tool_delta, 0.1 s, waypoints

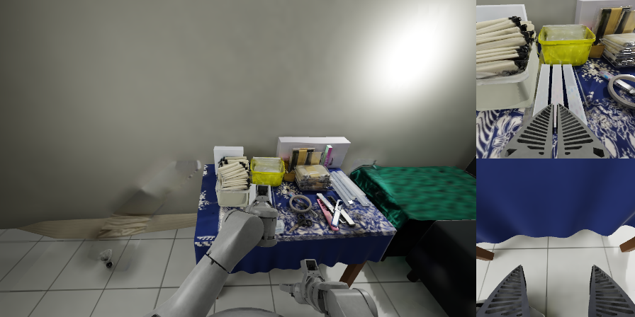R 236 850 380, -3 87 49, 100 3 2, 119. L 88 597 566, 8 64 77, 99 1 -11, 5. Base. Camera 633, 0 53 85, 100 0 0

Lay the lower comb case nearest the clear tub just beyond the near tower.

R499500500 L493504505500500500499 B499499500
